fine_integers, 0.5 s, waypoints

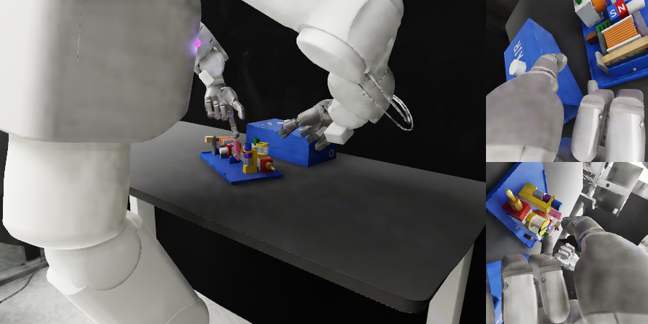R 377 -152 118, -48 71 -52, -87 -32 38, 24, tips -41 -83 195, -38 -113 194, -19 -80 97, 0 -82 92, 20 -87 81. L 491 94 90, -39 -84 -38, 3 40 -92, 45, tips -47 74 198, -45 127 199, -17 78 100, 1 80 93, 21 82 84. Camera -416 -699 347, 73 62 -30, 65 -76 0
37691,-15164,11796,-19169,16587,13863,2433,-4125,-8258,19463,-3773,-11258,19404,-1916,-7983,9657,25,-8203,9244,2003,-8744,8095,49065,9417,8962,-3512,-23504,15320,4466,-4686,7426,19821,-4477,12744,19894,-1661,7817,10029,124,7962,9297,2083,8236,8411

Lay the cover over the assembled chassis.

37041,-19690,9079,-14903,17858,15414,2624,-4090,-8329,19432,-3750,-11191,19379,-1923,-7994,9646,25,-8204,9243,1998,-8750,8089,49048,9420,8942,-3513,-23511,15326,4647,-4663,7485,19807,-4457,12695,19885,-1661,7817,10029,119,7969,9288,2083,8236,8411
